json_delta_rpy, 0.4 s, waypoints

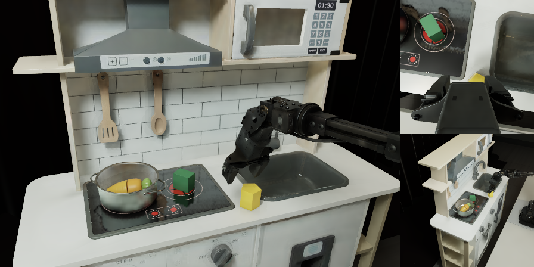R 284 22 135, 40 4 -92, 9 -100 0, 51. Camera -185 330 451, 83 -39 -39, -41 -91 3

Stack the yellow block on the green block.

{"arm": {"position": {"x": -17.7, "y": -19.0, "z": 1.2}, "rotation": {"roll": -0.5, "pitch": -0.3, "yaw": -6.8}}}
